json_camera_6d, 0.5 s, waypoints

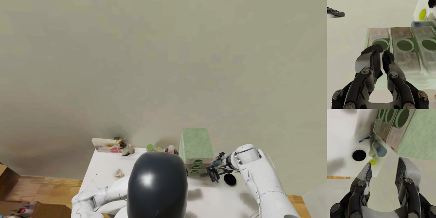R 293 290 893, -21 39 90, -36 -89 30, 42. L 128 361 977, 98 -15 16, -2 69 72, 0. Camera 1198, 1 -69 -72
{"right": {"position": [0.293, 0.290, 0.893], "rotation": [-0.909, 0.257, -0.327, -0.357, -0.886, 0.295], "gripper": 0.042}, "left": {"position": [0.128, 0.361, 0.977], "rotation": [0.219, 0.710, -0.669, -0.018, 0.689, 0.725], "gripper": 0.000}}

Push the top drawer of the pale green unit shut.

{"right": {"position": [0.293, 0.290, 0.893], "rotation": [-0.910, 0.257, -0.327, -0.357, -0.886, 0.296], "gripper": 0.043}, "left": {"position": [0.120, 0.364, 0.972], "rotation": [0.222, 0.712, -0.666, -0.016, 0.686, 0.728], "gripper": 0.000}}
